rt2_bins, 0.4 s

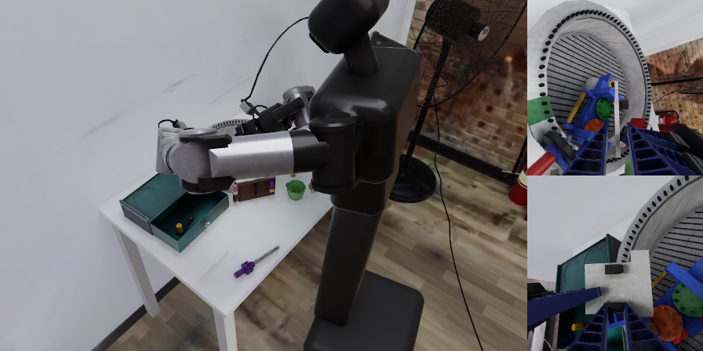R 404 -11 187, 79 26 -56, -20 -76 -62, 18. L 432 8 194, 5 -83 -55, -40 -52 75, 23. Camera -151 858 1044, 31 -65 -70, -90 -44 1

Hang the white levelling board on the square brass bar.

0 128 128 128 128 128 128 255 129 129 128 128 128 128 255
